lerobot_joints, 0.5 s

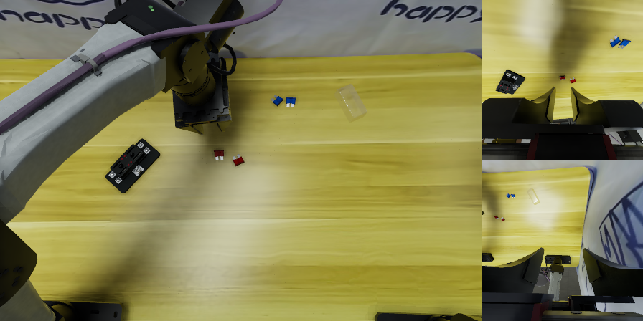R joints -10 86 110 -88 -6 -10, 274 -350 312, 44 2 -90, 2 -100 -1, 87. L joints -32 119 97 -59 1 -38, 335 74 80, 12 -9 -99, 10 -99 11, 33. Camera 143 11 629, 23 2 -97, 3 -100 -1
{"right_j1.pos": -10.4, "right_j2.pos": 86.0, "right_j3.pos": 109.7, "right_j4.pos": -87.9, "right_j5.pos": -5.7, "right_j6.pos": -9.9, "right_grip.pos": 100, "left_j1.pos": -31.8, "left_j2.pos": 119.2, "left_j3.pos": 97.5, "left_j4.pos": -59.3, "left_j5.pos": 0.9, "left_j6.pos": -38.2, "left_grip.pos": 38}

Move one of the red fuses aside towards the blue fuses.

{"right_j1.pos": -10.4, "right_j2.pos": 86.0, "right_j3.pos": 109.7, "right_j4.pos": -87.9, "right_j5.pos": -5.7, "right_j6.pos": -9.9, "right_grip.pos": 100, "left_j1.pos": -34.2, "left_j2.pos": 123.8, "left_j3.pos": 97.0, "left_j4.pos": -58.9, "left_j5.pos": 0.2, "left_j6.pos": -41.4, "left_grip.pos": 38}
